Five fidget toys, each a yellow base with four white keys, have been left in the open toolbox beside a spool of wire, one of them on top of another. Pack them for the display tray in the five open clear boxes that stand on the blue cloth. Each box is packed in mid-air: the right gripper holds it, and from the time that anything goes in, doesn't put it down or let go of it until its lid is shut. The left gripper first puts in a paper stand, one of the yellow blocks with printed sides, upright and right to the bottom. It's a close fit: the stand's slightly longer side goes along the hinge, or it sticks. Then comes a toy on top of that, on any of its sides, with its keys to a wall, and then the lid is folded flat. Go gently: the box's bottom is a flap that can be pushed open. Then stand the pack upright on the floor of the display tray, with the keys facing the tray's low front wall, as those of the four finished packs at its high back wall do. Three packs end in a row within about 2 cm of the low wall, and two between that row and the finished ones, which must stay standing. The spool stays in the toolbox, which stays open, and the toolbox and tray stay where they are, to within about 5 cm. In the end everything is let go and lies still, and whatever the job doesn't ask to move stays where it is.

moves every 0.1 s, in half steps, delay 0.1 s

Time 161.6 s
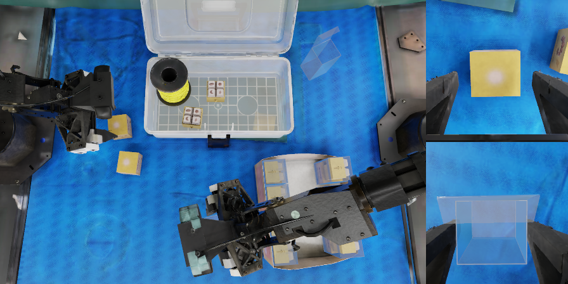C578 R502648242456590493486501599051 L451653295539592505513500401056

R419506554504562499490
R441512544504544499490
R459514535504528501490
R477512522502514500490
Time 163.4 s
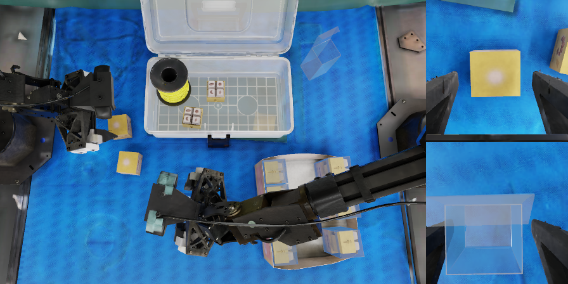C578 R490655252450586512521499598062 L451653295539592505513500401056

R507482483507492540500
R509484485509490536500
R509484487510492532500
R508484491511492530500
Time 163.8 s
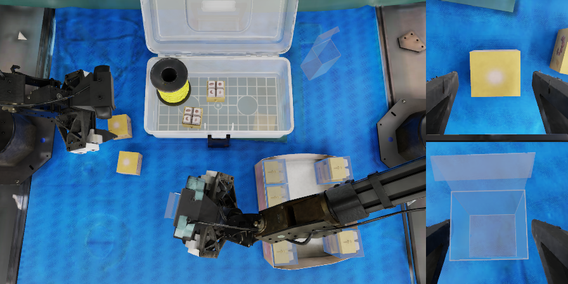C578 R490654251430570515522501598062 L451653295539592505513500401056

R508484491509492528500
R508484491508492524500
R505486493507494518500
R505488493506496511500
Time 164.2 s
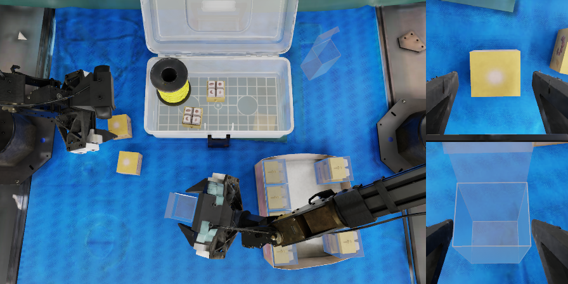C578 R491654250421560515519501598062 L451653295539592505513500401056

R507492495505496505500
R507494497
R507496497
R507494497
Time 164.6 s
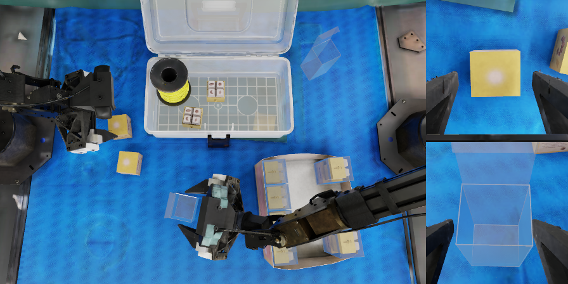C578 R491653250420558515518500598062 L451653295539592505513500401056

R507494497
R507494497
R507494497
R507494497
R505492495
R503492496
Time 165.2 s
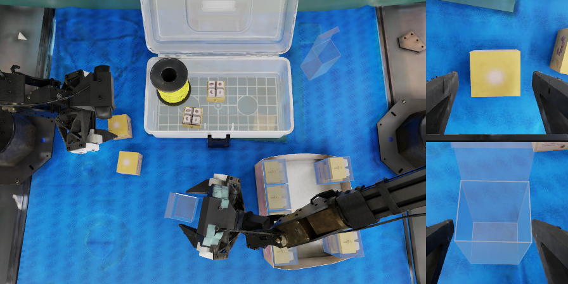C578 R491653250420558515518499598062 L451653295539592505513500401056

R500494498
R500496500
R500496500
R500496500
R500496500
R500496500
R500496500
hold
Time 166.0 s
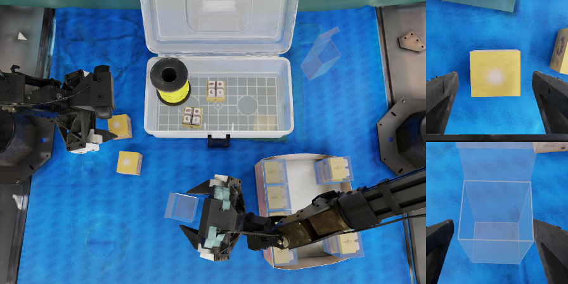C578 R491653249420558515518499598062 L451653295539592505513500401056

hold
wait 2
R500502500 L500504500
R500502502500502500500 L498508500502498502500
R499506504500504500500 L496522497
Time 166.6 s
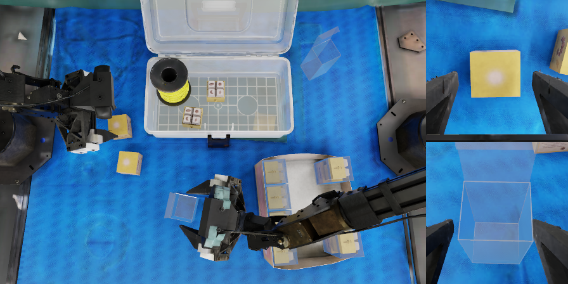C578 R491653250420557515518499598062 L451653295539592505513500401056

R499506506 L493532497500498502500
R499508504500504500500 L493544497
R499510504 L494546497
R500510502500502498492 L494542497
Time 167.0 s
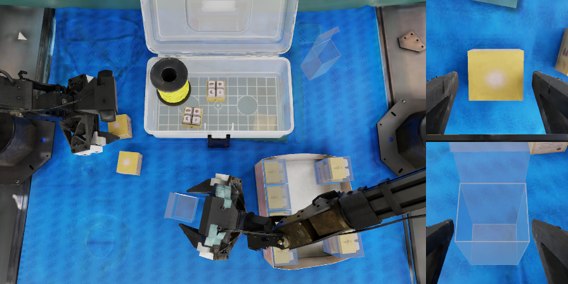C578 R491652250419557517520500598062 L451659295538592506514500401056

R500512500500500498492 L496536497
R500510502500500498484 L496524497
R500510500500500498484 L494514497
R498504500500500498484 L494508497500500502492
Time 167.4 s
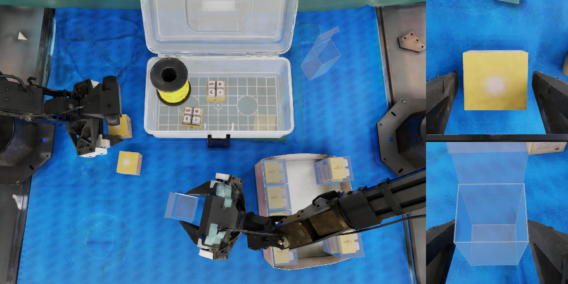C578 R491652250419557517521500598051 L451663295538592506514500401056

R498498498500500500492 L496504497500500500492
R496474497498500500492 L496504497500500500484
R494452499496500499492 L494504497500500502484
R493426503484498499490 L498496498500500500484
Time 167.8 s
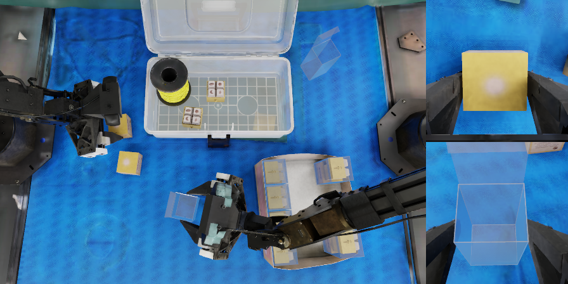C578 R492650250420558517521500598051 L451664295538592506515500401039

R492414509470498496490 L502488498500500498484
R493402535451500501490 L508460500497498495492
R492398562436504506490 L516432501495496493492
R498408585428504513490 L533400506488488490492
